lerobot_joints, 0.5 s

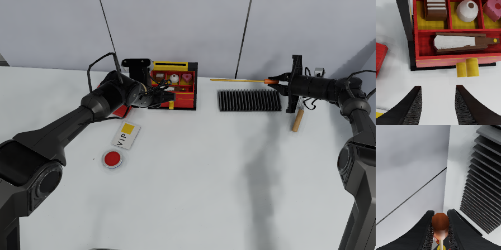R joints -12 141 -113 66 54 22, 594 -266 95, 54 65 -54, -70 0 -71, 14. L joints -26 124 -99 7 38 -26, 503 87 111, 48 -16 -86, -7 -99 14, 31. Camera 11 -37 827, 50 2 -87, 5 -100 0
{"right_j1.pos": -12.2, "right_j2.pos": 141.0, "right_j3.pos": -112.6, "right_j4.pos": 65.9, "right_j5.pos": 54.2, "right_j6.pos": 22.5, "right_grip.pos": 14, "left_j1.pos": -25.6, "left_j2.pos": 124.1, "left_j3.pos": -98.8, "left_j4.pos": 6.7, "left_j5.pos": 38.2, "left_j6.pos": -25.6, "left_grip.pos": 31}

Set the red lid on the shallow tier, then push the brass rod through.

{"right_j1.pos": -12.2, "right_j2.pos": 141.0, "right_j3.pos": -112.6, "right_j4.pos": 65.9, "right_j5.pos": 54.2, "right_j6.pos": 22.5, "right_grip.pos": 0, "left_j1.pos": -15.3, "left_j2.pos": 118.2, "left_j3.pos": -84.1, "left_j4.pos": -3.9, "left_j5.pos": 27.0, "left_j6.pos": 0.7, "left_grip.pos": 32}
